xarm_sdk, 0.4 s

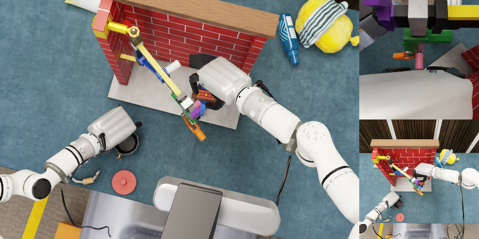R 445 -15 279, -38 31 -87, 62 78 1, 27, tips -13 75 128, -11 125 134, -17 90 80, -35 89 75, -54 94 72. L 344 172 71, -15 -19 -97, 79 -61 0, 95, tips 19 40 129, 21 151 138, 24 86 78, 40 87 71, 58 93 65. Camera 195 -17 1360, 17 4 -98, 21 -98 0
right.set_servo_cartesian([444.7, -15.3, 279.0, 179.5, -29.3, 141.6])
right.set_gripper_position(228)
right.move_thumb(-12.9, 75.3, 128.4)
right.move_index(-11.4, 125.3, 134.2)
right.move_middle(-17.1, 89.7, 80.4)
right.move_ring(-34.9, 89.0, 75.3)
right.move_little(-54.0, 94.4, 72.2)
left.set_servo_cartesian([343.9, 172.3, 70.6, -179.8, 14.2, 52.3])
left.set_gripper_position(795)
left.move_thumb(19.5, 40.1, 129.5)
left.move_index(20.7, 150.7, 137.9)
left.move_middle(23.7, 85.7, 78.5)
left.move_ring(40.5, 87.0, 70.9)
left.move_little(58.1, 93.5, 64.6)

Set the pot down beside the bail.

right.set_servo_cartesian([444.7, -15.4, 279.0, 179.5, -29.3, 141.6])
right.set_gripper_position(285)
right.move_thumb(-12.9, 75.6, 128.3)
right.move_index(-11.4, 125.1, 134.1)
right.move_middle(-17.2, 89.7, 80.5)
right.move_little(-54.0, 94.4, 72.1)
left.set_servo_cartesian([342.5, 171.4, 65.8, -180.1, 13.6, 52.3])
left.set_gripper_position(840)
left.move_thumb(19.5, 40.9, 129.7)
left.move_index(20.9, 149.9, 138.0)
left.move_ring(40.4, 87.0, 70.8)
